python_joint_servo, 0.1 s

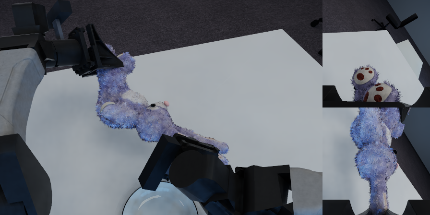R joints 61 70 45 -11 48 -23, 262 -59 161, 91 12 -40, 39 -58 72, 24. L joints -5 122 118 -38 53 -11, 492 71 224, 38 -83 -40, -51 -55 66, 44. Camera 4 76 645, 61 -16 -78, -26 -97 0
right.servo_j([1.064, 1.223, 0.780, -0.195, 0.833, -0.400])
right.gripper.move(0.024)
left.servo_j([-0.080, 2.122, 2.055, -0.659, 0.931, -0.188])
left.gripper.move(0.044)

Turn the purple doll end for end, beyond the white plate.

right.servo_j([1.069, 1.215, 0.780, -0.206, 0.855, -0.402])
right.gripper.move(0.000)
left.servo_j([-0.084, 2.132, 2.061, -0.639, 0.945, -0.192])
left.gripper.move(0.000)
